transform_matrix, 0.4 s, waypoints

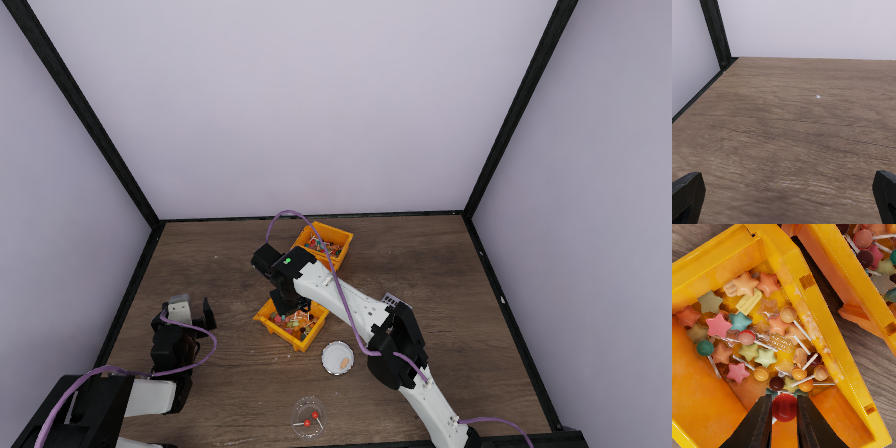R 345 43 107, 20 3 -98, 42 -91 6, 12. L 361 331 97, 95 21 -23, 20 -98 -5, 87. Camera -55 -30 873, 66 -5 -75, -5 -100 1
right matrix: 0.886 0.419 0.200 0.345 0.423 -0.906 0.027 0.043 0.193 0.061 -0.979 0.107; gripper: 0.012
left matrix: 0.237 0.202 0.950 0.361 -0.001 -0.978 0.208 0.331 0.971 -0.050 -0.232 0.097; gripper: 0.087

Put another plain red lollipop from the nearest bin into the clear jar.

right matrix: 0.820 0.559 0.123 0.263 0.561 -0.827 0.025 0.032 0.116 0.049 -0.992 0.131; gripper: 0.009
left matrix: 0.237 0.203 0.950 0.361 -0.001 -0.978 0.209 0.331 0.971 -0.051 -0.232 0.097; gripper: 0.088
